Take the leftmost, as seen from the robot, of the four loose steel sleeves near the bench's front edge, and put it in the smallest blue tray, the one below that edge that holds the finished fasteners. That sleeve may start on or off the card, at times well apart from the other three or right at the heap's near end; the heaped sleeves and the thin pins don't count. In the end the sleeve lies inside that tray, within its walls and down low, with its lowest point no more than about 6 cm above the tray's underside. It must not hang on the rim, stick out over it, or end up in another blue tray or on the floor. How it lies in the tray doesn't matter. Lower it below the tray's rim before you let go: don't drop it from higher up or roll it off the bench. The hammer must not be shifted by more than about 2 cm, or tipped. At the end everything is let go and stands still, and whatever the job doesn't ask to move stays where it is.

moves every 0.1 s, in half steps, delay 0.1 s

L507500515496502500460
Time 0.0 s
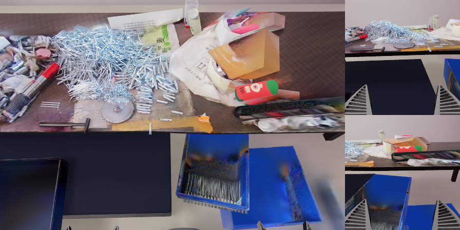C559 R577656258500536593600501499119e559607096 L447656256499534594600504500119e447604093

L512500530491502501460
L521492557487504501460
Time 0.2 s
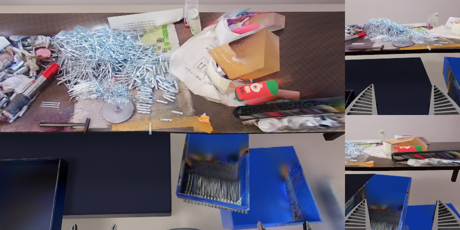C559 R577656258500536593600501499119e559607096 L448658258499538592600503499075e446610096

L530490575482506502460
L537482599479506504467e459728743
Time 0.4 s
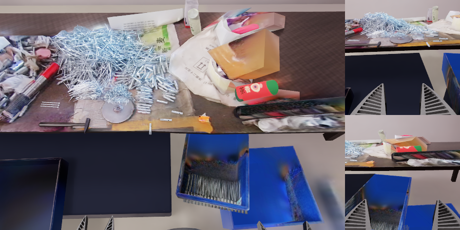C559 R577656258500536593600501499119e559607096 L450659262500543590600503498052e444619102

L543482616486508504491e449690764
L531478589493506504500e455620702
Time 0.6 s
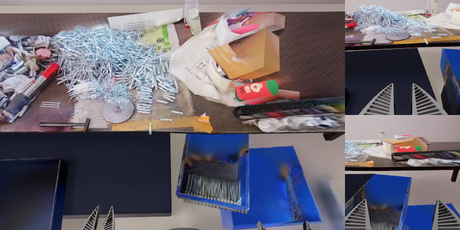C559 R577656258500536593600501499119e559607096 L453660269502549587600503496030e441635117

L513474555499506506500e431544625
L498482523496502505500
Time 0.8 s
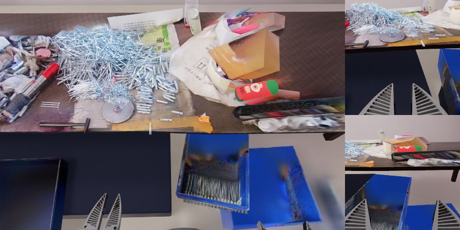C559 R577656258500536593600501499119e559607096 L457658276504551586600503494030e436645134

L491494508490498504500e391478579
L508500547485504502500e340450648
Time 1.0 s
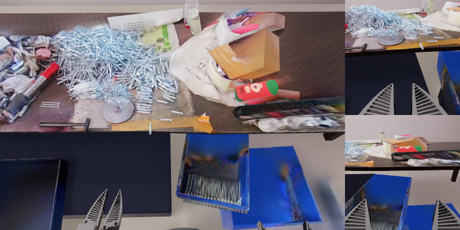C559 R577656258500536593600501499119e559607096 L458656277504551586600503493030e429645139

L502498546485504502500e311404635
L485494537486502504500e249284631
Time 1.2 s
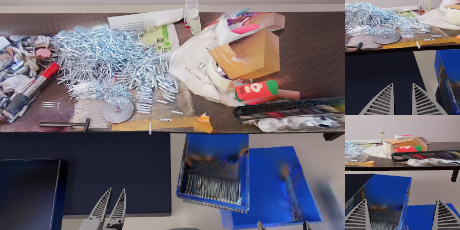C559 R577656258500536593600501499119e559607096 L461657279507553585599503490030e421642145

L471500522484492508500e247166642
L482510551470492509500e313034742
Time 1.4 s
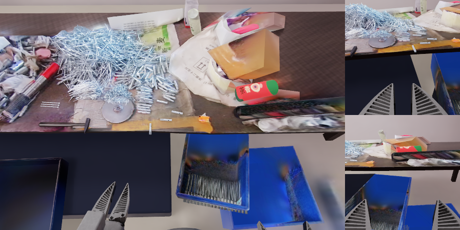C559 R577656258500536593600501499119e559607096 L462654283509553584599502488030e406632153

L507522580459500506500e384114769
L475522578462488514500e440162741
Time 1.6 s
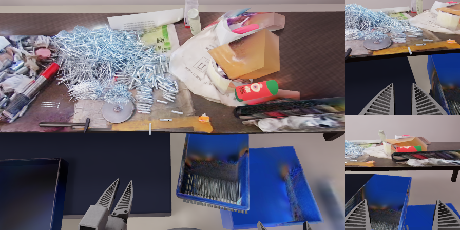C559 R577656258500536593600501499119e559607096 L471655283516556581598499481030e393615164

L412502627465480519500e479230717
L365490623473468521500e496260657
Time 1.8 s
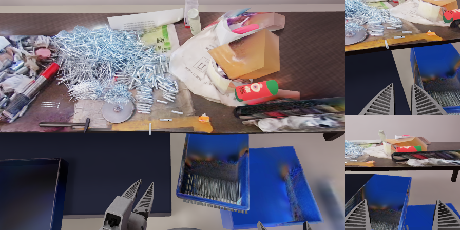C559 R577656258500536593600501499119e559607096 L483659285524564573596497471030e388599184

L354478611479464520500e501282617
L357466595487460520500e504300587
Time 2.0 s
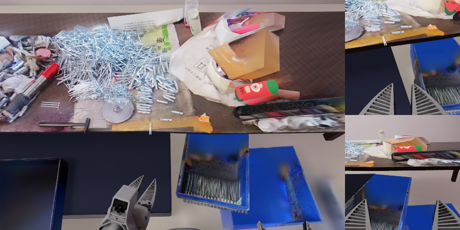C559 R577656258500536593600501499119e559607096 L482661288522567570596498472030e388592192

L380458626480456517500e549252644
L399452614485460514500e553272627
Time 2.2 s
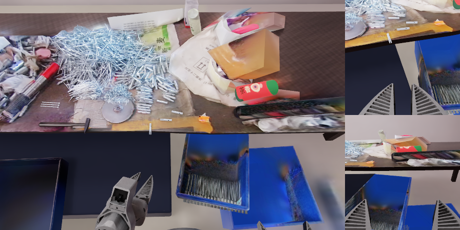C559 R577656258500536593600501499119e559607096 L480662291519571568597499474030e389585199

L417448643476458515500e591262655
L425450673469456519500e629256672
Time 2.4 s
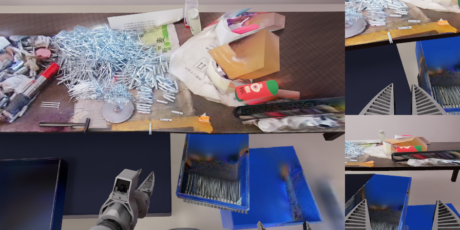C559 R577656258500536593600501499119e559607096 L481663294519574565597496477030e391580206

L432450702463456523500e671258679
L435446719464458525500e698274669
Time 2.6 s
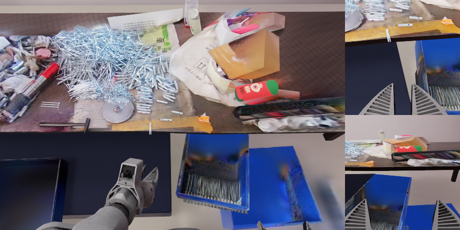C559 R577656258500536593600501499119e559607096 L484667300516582555598492483030e399570219

L442434726469462526500e716306644
L463422706482470520500e704358607
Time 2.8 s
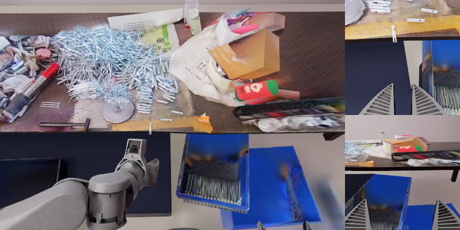C559 R577656258500536593600501499119e559607096 L482668310509588547599495491030e408561229

L494438661486480511500e684418577
L514460611489488505500e645464552
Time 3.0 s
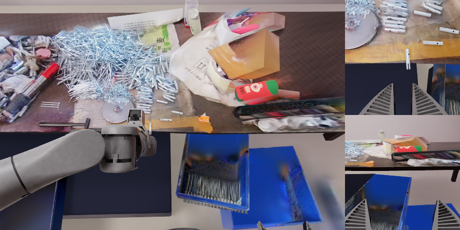C559 R577656258500536593600501499119e559607096 L478664325501591541600499500030e423551238

L522484566491494501500e606496536
L517500532
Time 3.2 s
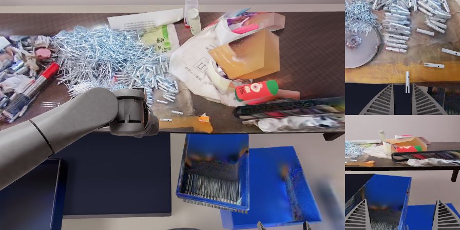C559 R577656258500536593600501499119e559607096 L480660335499593538600500504030e436548243

L510508513496500500500
L504508502
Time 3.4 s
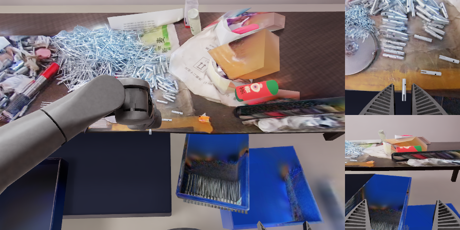C559 R577656258500536593600501499119e559607096 L481660338498593536600500504030e441548244

L503506498
L502504496
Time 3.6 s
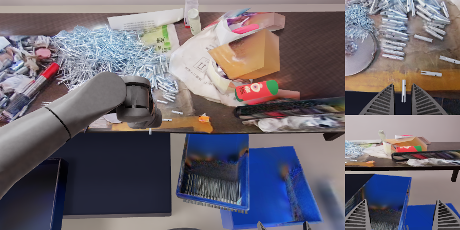C559 R577656258500536593600501499119e559607096 L481660339498593536600500504030e443549245

L502504496
L502504496
L503504498
hold
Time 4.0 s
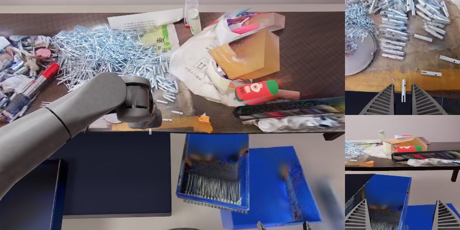C559 R577656258500536593600501499119e559607096 L481661339498594535600500504030e443549245

hold
hold
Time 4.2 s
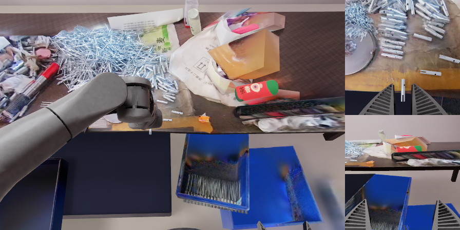C559 R577656258500536593600501499119e559607096 L481661338498594535600500504030e443549245

hold
L500508500
L498516501500502500500
L498524504
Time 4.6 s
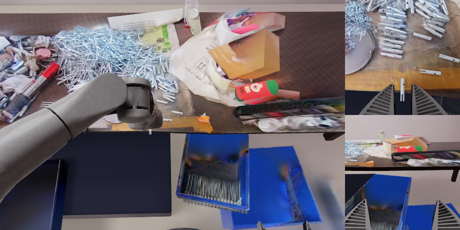C559 R577656258500536593600501499119e559607096 L482662338499594535600500504030e443549245

L495528503500502500500
L495526503
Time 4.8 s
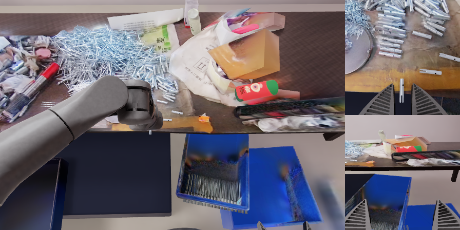C559 R577656258500536593600501499119e559607096 L482664338500594535600499503030e443551245

L494522501
L494514501
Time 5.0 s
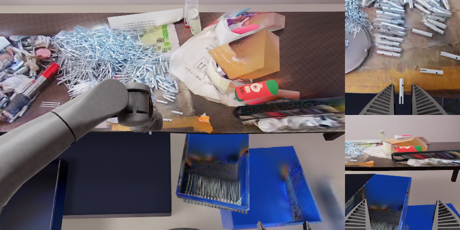C559 R577656258500536593600501499119e559607096 L482667338500594535600499503030e444552246

L495508503
L496506505
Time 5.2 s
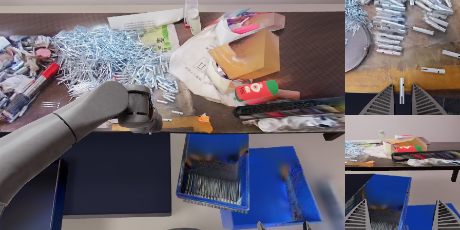C559 R577656258500536593600501499119e559607096 L482668338500594534600499503030e444552246

L496504505
L496502505501500502470
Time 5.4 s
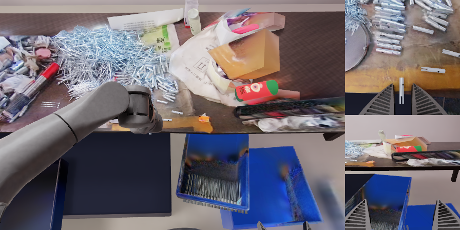C559 R577656258500536593600501499119e559607096 L482668338500594534600499502030e444553246

L494500506501500502470
L495500503501500502492
